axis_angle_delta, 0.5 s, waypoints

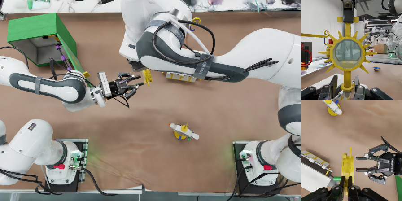R 332 67 404, 1 -1 -100, -33 94 -1, 6. L 322 97 273, 33 -94 1, -94 -33 0, 32. Camera -38 26 1051, 32 2 -95, 0 -100 -2

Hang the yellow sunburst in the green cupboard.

right position: 0.0 0.0 0.0; gripper: 0.0
left position: 0.3 -1.0 -0.3; rotation: 0.86 0.07 -0.51 0.7
